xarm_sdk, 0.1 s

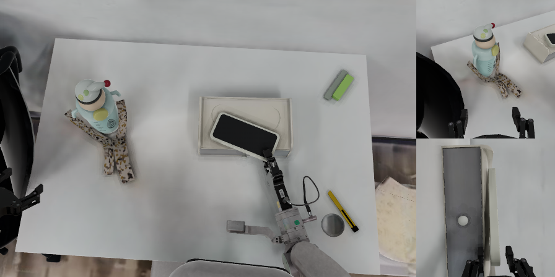R 386 -94 82, 94 35 -2, 1 1 100, 34. L 257 421 238, 74 -33 -58, -39 -92 2, 70. Camera 111 32 1081, 30 2 -95, 7 -100 0
right.set_servo_cartesian([385.7, -94.2, 81.6, 91.0, 0.4, 110.3])
right.set_gripper_position(409)
left.set_servo_cartesian([257.3, 421.5, 237.6, 178.0, -54.2, -21.3])
left.set_gripper_position(850)

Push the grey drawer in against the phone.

right.set_servo_cartesian([390.8, -92.4, 82.0, 90.0, 0.4, 110.3])
right.set_gripper_position(295)
